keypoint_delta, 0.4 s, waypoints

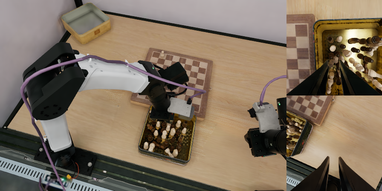R 317 591 217, -7 91 40, 99 0 16, 20. L 93 675 322, 35 93 -9, -27 1 -96, 22. Camera 725, 0 85 52, 100 0 0

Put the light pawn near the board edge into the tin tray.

R500500500505499501496499499 L497434527508498497501500508
